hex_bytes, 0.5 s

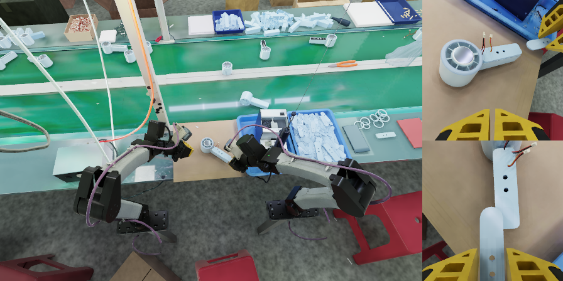R 81 878 386, -49 81 33, 59 3 81, 17. L -100 842 422, 79 58 20, 47 -35 -81, 0. Camera 962, -1 88 48, 100 2 0

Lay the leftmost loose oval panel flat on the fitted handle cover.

84D8339478118027FDF33800800800800800800FFF
